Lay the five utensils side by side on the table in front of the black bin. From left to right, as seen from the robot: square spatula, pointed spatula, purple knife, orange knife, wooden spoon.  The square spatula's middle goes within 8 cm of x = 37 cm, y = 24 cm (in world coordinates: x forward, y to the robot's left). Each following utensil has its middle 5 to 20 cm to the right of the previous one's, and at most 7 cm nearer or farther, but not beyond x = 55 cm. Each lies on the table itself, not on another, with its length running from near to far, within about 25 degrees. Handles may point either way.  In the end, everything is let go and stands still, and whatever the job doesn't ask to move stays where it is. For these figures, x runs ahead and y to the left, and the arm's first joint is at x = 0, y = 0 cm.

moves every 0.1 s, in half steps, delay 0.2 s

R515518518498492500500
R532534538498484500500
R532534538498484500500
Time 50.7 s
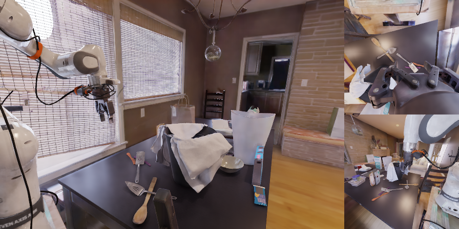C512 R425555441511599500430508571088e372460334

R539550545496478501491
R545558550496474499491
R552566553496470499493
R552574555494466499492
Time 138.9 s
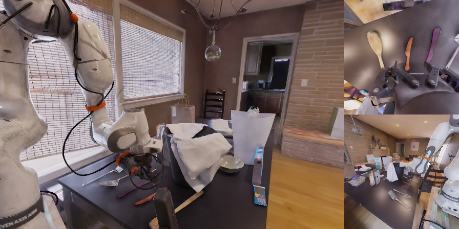C512 R478615411513598513433499574088e419461361

hold
hold
hold
hold
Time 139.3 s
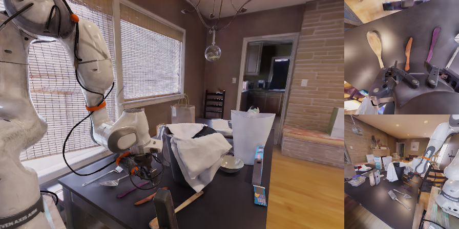C512 R478615411513598513433499574088e419461361

done
